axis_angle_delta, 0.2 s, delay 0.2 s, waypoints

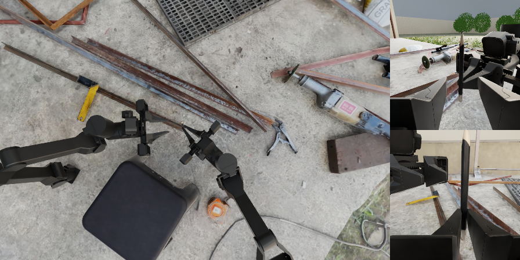R 379 78 188, 30 95 0, 95 -30 1, 5. L 354 139 221, 52 -86 0, -86 -52 1, 35. Camera 299 7 768, 16 7 -99, 43 -90 1

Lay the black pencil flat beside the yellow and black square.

right position: 0.0 0.0 -0.1; rotation: 0.18 -0.64 0.75 0.4; gripper: 0.0
left position: 2.2 -3.8 0.6; rotation: 0.05 0.07 1.00 0.2
